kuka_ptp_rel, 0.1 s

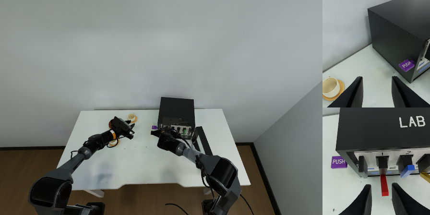R joints 56 101 -76 -47 50 75, 385 -81 194, 65 -7 -76, -13 -99 -1, 22. L joints 0 90 -53 78 -28 -65, 419 127 234, 71 -58 -39, -65 -76 -5, 29. Camera -51 -34 945, 64 -2 -77, -3 -100 1

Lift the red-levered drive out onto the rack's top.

R: PTP_REL {A1 -0.17, A2 0.23, A3 0.07, A4 -0.16, A5 -0.34, A6 0.17}
R: GRIP(23.2)
L: GRIP(30.2)
